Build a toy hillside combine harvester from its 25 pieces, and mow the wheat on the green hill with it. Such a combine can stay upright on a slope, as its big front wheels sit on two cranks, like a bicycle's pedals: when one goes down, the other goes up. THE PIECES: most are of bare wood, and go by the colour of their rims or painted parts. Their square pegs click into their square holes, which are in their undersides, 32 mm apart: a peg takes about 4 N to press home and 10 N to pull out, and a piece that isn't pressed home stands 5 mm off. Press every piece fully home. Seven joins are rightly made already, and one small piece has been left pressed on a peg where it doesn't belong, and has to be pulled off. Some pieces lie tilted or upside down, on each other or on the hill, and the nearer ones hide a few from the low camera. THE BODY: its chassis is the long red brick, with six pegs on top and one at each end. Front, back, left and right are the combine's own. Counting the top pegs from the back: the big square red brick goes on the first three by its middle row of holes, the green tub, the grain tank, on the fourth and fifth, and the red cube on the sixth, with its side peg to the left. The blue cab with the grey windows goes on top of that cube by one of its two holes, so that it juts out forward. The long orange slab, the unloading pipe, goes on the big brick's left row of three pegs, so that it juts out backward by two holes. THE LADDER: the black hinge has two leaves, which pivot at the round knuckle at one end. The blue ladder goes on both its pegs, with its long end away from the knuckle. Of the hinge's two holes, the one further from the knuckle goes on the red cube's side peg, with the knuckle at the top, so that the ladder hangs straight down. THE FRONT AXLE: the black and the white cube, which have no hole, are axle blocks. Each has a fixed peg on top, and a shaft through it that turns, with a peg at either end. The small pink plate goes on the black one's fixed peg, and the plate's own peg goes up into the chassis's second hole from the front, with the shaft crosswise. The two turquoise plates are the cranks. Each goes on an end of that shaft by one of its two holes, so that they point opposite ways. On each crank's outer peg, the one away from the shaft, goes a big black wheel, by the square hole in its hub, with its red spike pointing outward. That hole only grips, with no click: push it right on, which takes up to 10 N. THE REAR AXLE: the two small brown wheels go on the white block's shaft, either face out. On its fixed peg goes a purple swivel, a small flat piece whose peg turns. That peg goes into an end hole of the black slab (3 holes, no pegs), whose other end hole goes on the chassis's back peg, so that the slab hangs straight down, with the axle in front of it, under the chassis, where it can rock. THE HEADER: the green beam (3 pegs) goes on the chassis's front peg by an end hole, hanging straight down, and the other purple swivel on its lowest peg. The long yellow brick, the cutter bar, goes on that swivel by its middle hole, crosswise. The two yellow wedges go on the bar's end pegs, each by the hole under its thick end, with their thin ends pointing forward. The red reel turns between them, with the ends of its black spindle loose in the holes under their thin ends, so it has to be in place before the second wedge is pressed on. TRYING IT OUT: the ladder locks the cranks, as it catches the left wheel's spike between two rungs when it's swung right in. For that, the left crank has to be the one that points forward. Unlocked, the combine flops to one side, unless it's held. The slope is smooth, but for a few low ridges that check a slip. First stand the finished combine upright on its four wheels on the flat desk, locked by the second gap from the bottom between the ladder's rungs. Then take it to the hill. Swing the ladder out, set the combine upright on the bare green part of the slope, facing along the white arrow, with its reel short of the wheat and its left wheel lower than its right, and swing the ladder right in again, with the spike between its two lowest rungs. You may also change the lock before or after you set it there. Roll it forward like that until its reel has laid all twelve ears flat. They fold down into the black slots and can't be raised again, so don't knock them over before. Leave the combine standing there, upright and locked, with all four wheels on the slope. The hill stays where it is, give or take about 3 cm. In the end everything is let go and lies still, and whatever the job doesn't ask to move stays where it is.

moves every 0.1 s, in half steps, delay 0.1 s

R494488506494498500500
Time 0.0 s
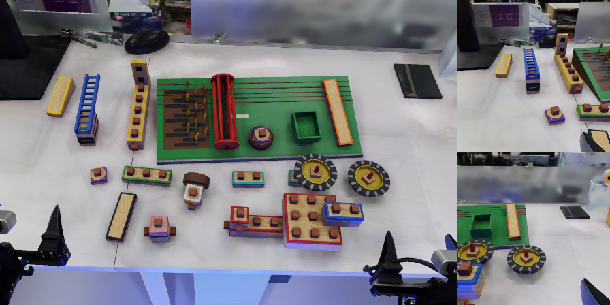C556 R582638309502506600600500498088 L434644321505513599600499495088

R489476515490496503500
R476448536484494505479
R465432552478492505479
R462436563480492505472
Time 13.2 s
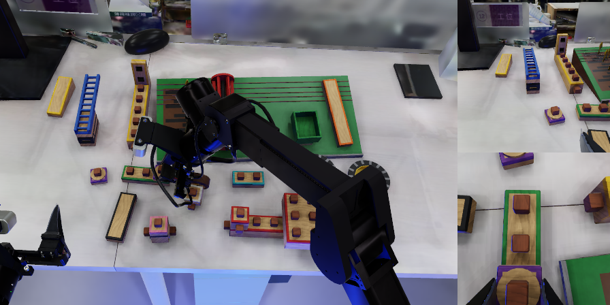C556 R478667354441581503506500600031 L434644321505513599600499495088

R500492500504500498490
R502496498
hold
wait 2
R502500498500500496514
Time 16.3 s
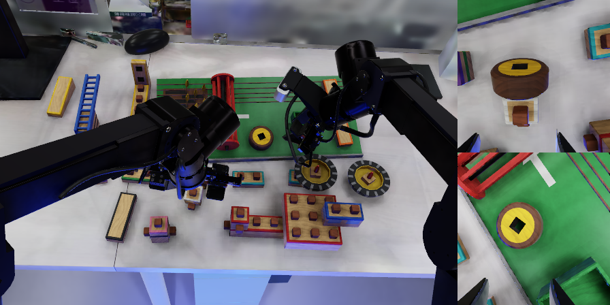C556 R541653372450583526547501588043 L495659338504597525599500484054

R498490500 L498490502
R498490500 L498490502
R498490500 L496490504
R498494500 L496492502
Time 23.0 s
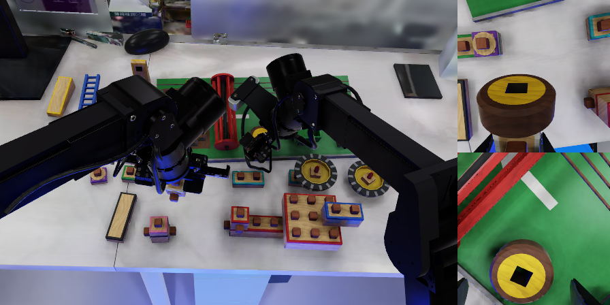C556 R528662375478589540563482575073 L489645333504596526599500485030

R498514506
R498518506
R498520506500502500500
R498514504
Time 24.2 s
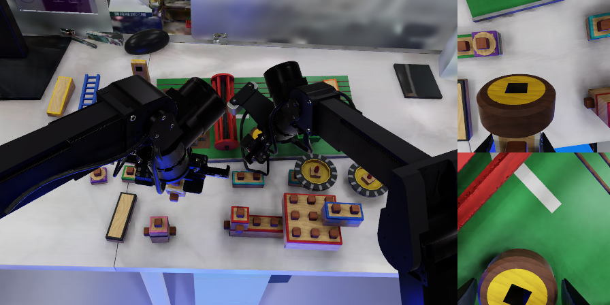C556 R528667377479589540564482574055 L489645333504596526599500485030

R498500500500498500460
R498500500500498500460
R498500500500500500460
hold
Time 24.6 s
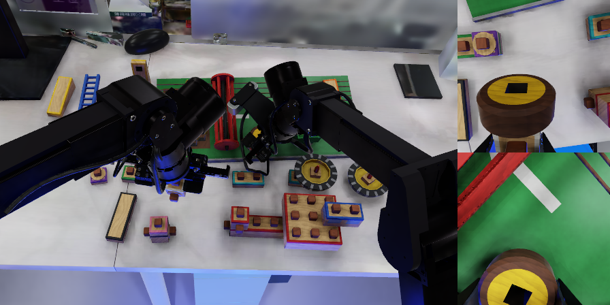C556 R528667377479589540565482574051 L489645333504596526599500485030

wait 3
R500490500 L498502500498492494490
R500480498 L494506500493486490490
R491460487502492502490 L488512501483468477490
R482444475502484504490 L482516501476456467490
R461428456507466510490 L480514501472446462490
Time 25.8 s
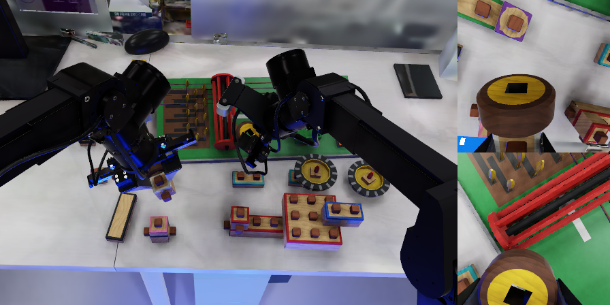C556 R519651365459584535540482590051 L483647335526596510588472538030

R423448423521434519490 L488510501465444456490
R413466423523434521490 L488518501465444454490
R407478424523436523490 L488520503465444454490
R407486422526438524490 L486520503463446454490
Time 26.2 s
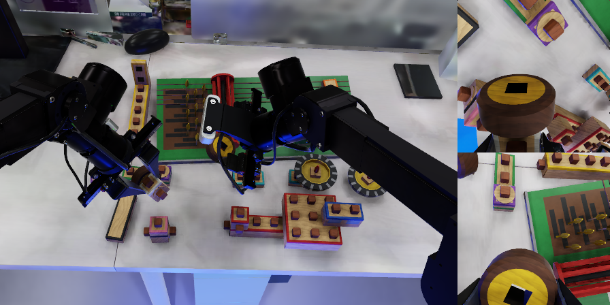C556 R505645351437575522504475597051 L479650335546589505559465573030

R411486421528438526490 L486516501463448452490
R424488435524450525490 L486510499463452452490
R437492450519460521490 L486506497465454452490
R458498473513476511490 L490500497474466462490
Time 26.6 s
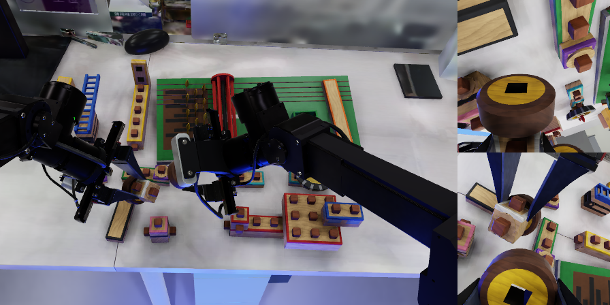C556 R490645338422563507476460589051 L474654336565575506522473594030

R473504488506488508490 L496496496480476471490
R490508495 L504492498489488481490
R494500496 L506494498495496488490
R498498494 L508496498498500492490
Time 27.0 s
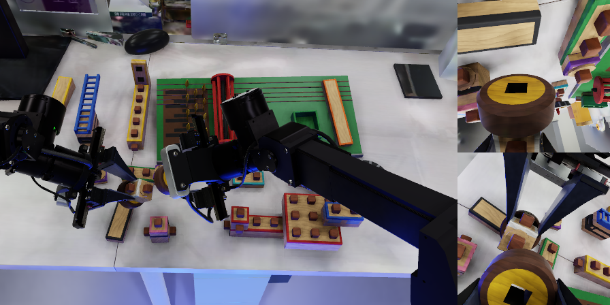C556 R485645337420559505472455585051 L471654337573568509505481598030

R498498494 L508496496498502492490
R498498494 L508496496498502492490
R498500494 L508496496498502492490
R498500494 L504500496
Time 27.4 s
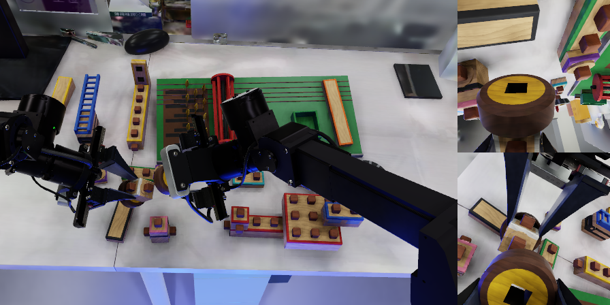C556 R485645336419559504472455585051 L472653337574566509505481598030

L502502496
hold
hold
hold
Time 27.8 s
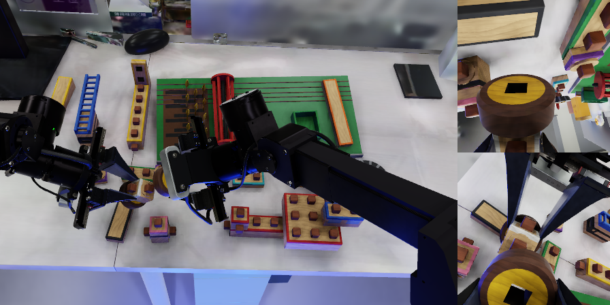C556 R485645336419559504471455585051 L472653336576565508505482598030

R494498494
R485498491500500498490
R479500489
R480502493502502496490
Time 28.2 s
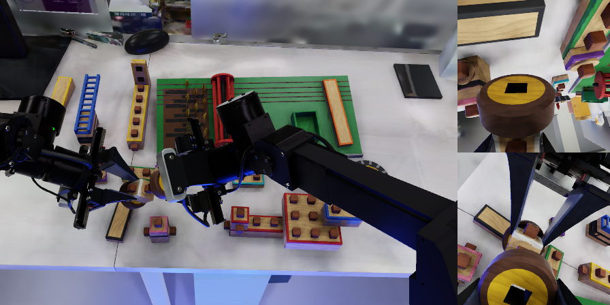C556 R483645334419559502471456585051 L472653336576565508505482598030

R484504499502504496490
R490506505502504496490
R494506506
R497508508
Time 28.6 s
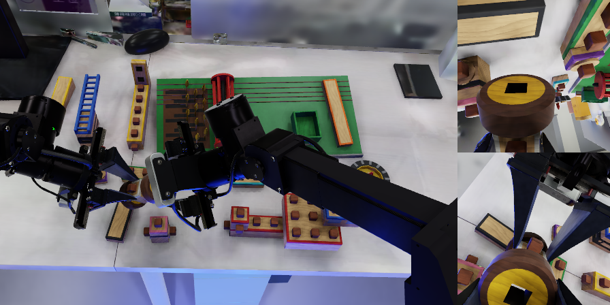C556 R480646332420560502470456585051 L472653336576565508505482598030

R497506508
R499504508
R499502508
R499504508
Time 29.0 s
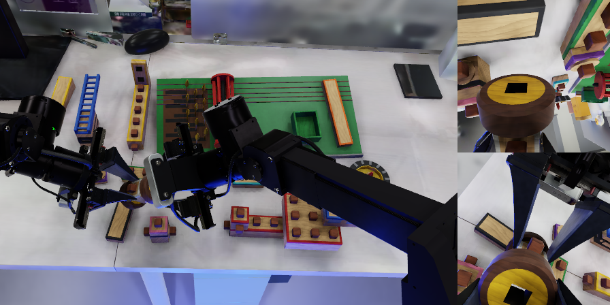C556 R480646333420560502470457585051 L472653336576565508505482598030

R495506508
R493510508
R495508508
R497506508
R497506508
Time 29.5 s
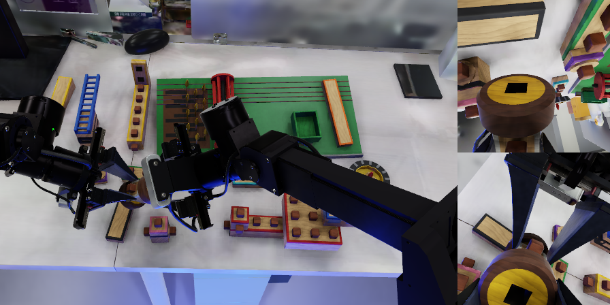C556 R479647333420560503470457585051 L472653336576565508504482598030

R499506508
R498506506
R500506506
R500506506
R500506506
R500506506
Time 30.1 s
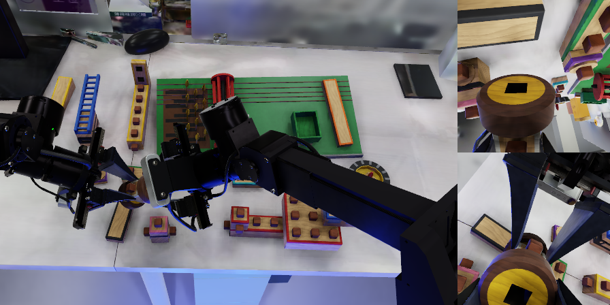C556 R479647333420560503471456585051 L472653336575565509504482598030

R500504504
R500502504 L504496500
L504496500
L504496500
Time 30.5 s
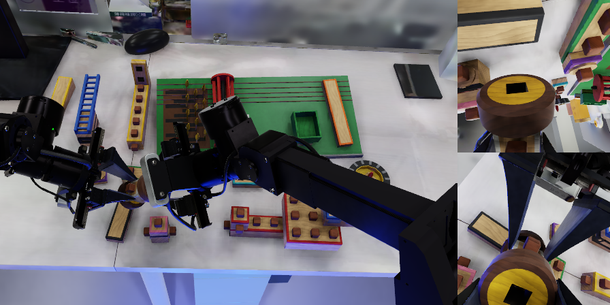C556 R478647334420560504471456585051 L472654336575566509504482598031

L504496500
L504496500
L504496500
L502496500
L502496500
L502496500
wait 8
R502502498
R504500498
R506502496
R508504496
R508504496
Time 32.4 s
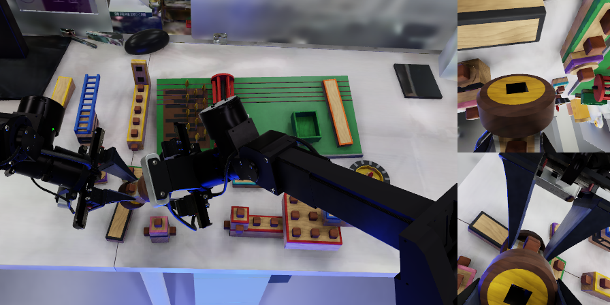C556 R479648334420560504471456585051 L472653336576564508504483598031

R508504496 L494506504500498506490
R506504500 L492508504500496506490
R506504504 L492508504502498506490
R504502500 L492506504502498506490
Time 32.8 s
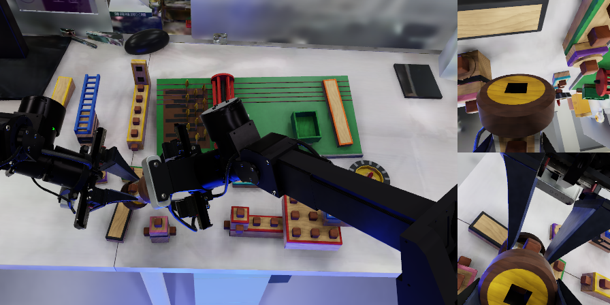C556 R479648334420559504471455584051 L473652336577563507505483598031

R500502494 L494506502
R498504496 L494506500
R498504500 L496506500
L496504500
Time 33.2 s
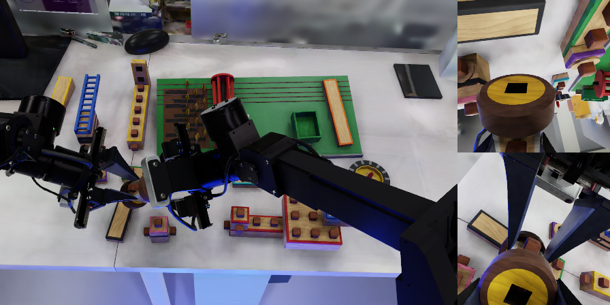C556 R479648334420560505471455584051 L472653336576564508504482598031

hold
hold
hold
hold
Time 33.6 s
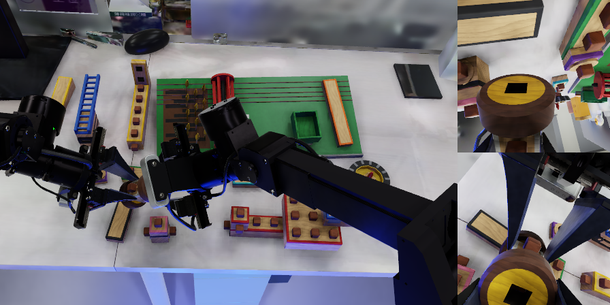C556 R478648334420560505471455584051 L472653336576565508504482598031

R496508498 L504498498500500498490
R490516501 L506494498500502496490
R490522501498500498490 L514486497499504490490
R494524498 L522478495499506484490
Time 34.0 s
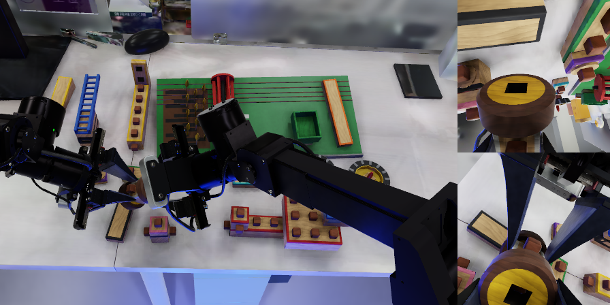C556 R478649334420560504471456585051 L472654336575566509504482598031

R498522498498500496490 L526474492501506482490
R500518498 L524476494501506484490
R500518498 L524476494501506484490
R500516498 L524474494501506484490
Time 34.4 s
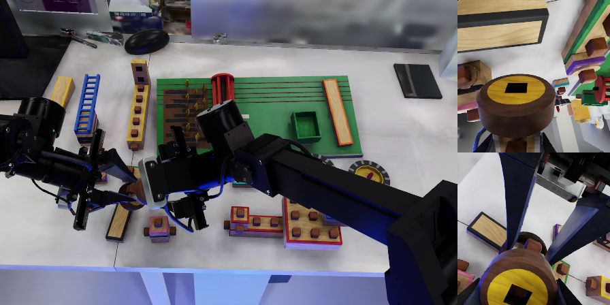C556 R477650334420560503471457585051 L472654336575566509504483598031

R500516498 L524474494501506484490
R500510500 L520478497501506486490
R502506500 L516482497501504490490
R502502500502502498490 L510486499501502492490
R502498500 L506490502500502494490
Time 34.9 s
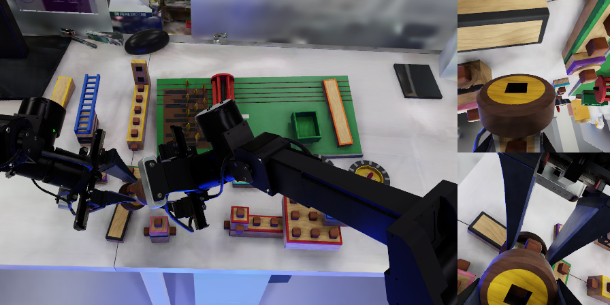C556 R477650334420560502470457585051 L472654336575566508504483598031

R504494502 L500494502500500498490
R504494502 L500496502
R504496500
R502498502 L500498504
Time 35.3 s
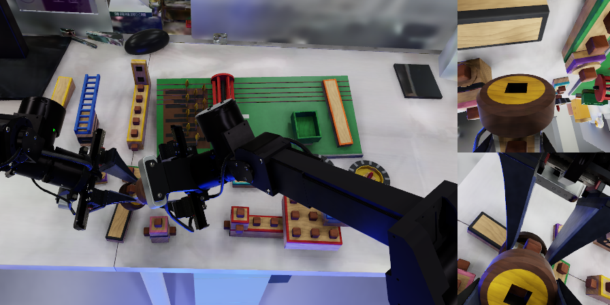C556 R477650334420560503470457585051 L472654336575566508504483598031

L500498504
L500498504
hold
hold
hold
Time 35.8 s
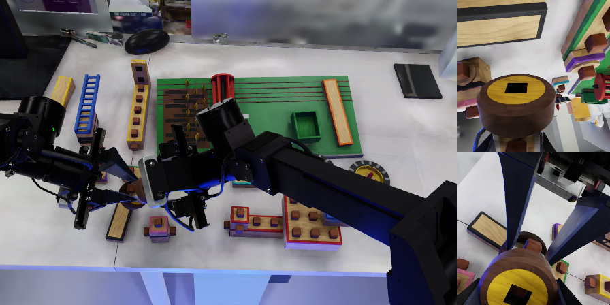C556 R477649334420560503471457585051 L472653336575565508504483598031

hold
hold
R502500500502500500514
R502500500502500500514
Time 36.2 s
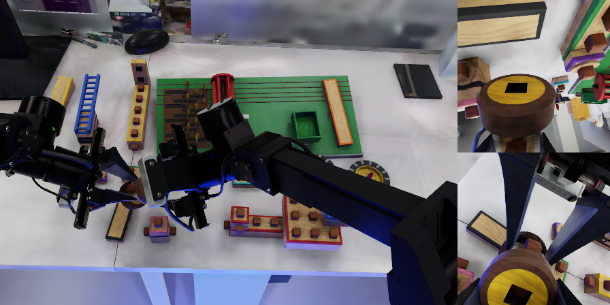C556 R478649334421561504471457585052 L472653336576565508504483598031

R500500498500500502512
R496492498 L494510498
R494490500502498506500 L492510499498498506490
R494490498 L492510499500498506490
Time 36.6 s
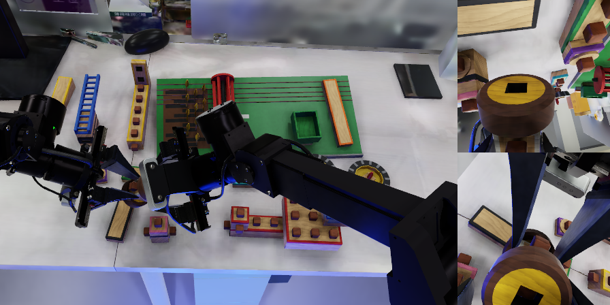C556 R478651334422562504471457586064 L473652336577563508504482598031

R496490500 L494508498
R506486500 L496506498
R516482501
R532470500502500504500
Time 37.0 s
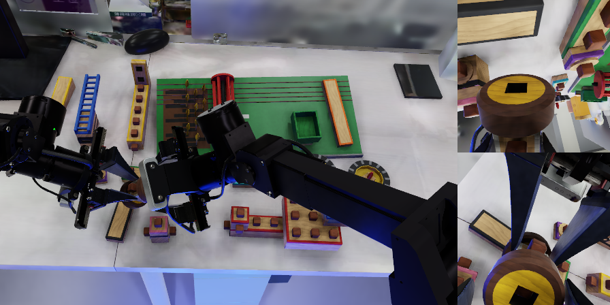C556 R478649334420560504471456585064 L473653336576565509504482598031

R546464501
R552446505507500518489 L502498502502500500490
R554434505514498529489 L504496502504502498490
R554418503527496544491 L518480507520508493490
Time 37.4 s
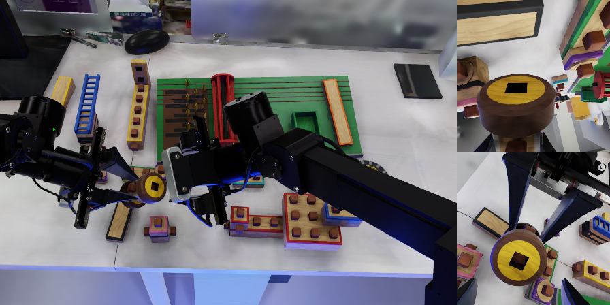C556 R487641334416554506475452584057 L472653336576565509504481598031

R554406501537494554500 L535466508533512486490
R554406491544490555500 L553442509551520477490
R555412483547488553500 L563428506562524472490
R551432477553484547500 L564416496568528470490
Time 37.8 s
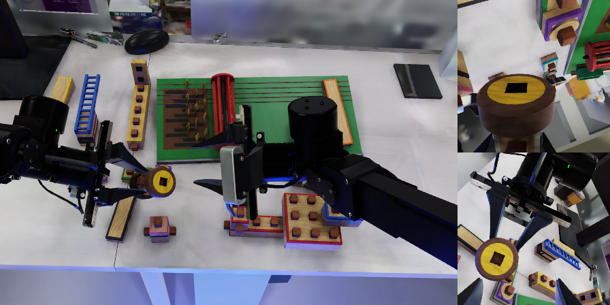C556 R498626332403523511491430571051 L478647337581556517508460591031

R545446475557482543500 L561412488570530470490
R542466471558480532500 L557408474570532470490
R542482467558480526500 L554408463570534470490
R532494470543486517500 L545410451566534472490
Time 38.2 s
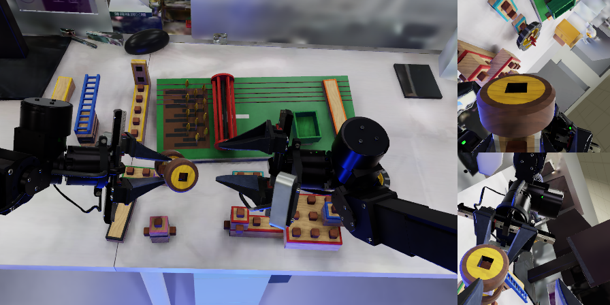C556 R507618327400496501504409542051 L489632334593532520512425565031

R523498477531492512500 L539416445564532474490
R511498491514498507500 L527436454551524481490
R506502502 L518454465539518486490
R502502508 L509474481522510493490
